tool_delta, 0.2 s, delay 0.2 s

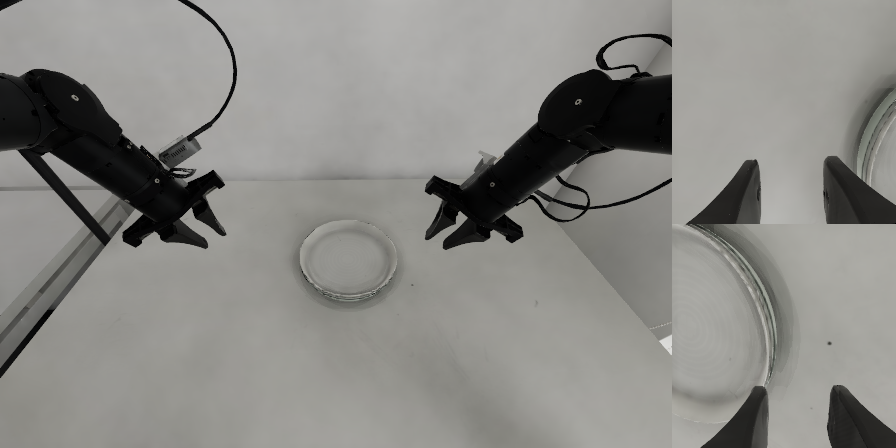R 165 309 287, -37 92 12, 86 39 -32, 25. L -199 305 288, 31 94 17, 79 -35 49, 25. Camera 430, 0 70 71, 100 0 0

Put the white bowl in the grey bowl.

done
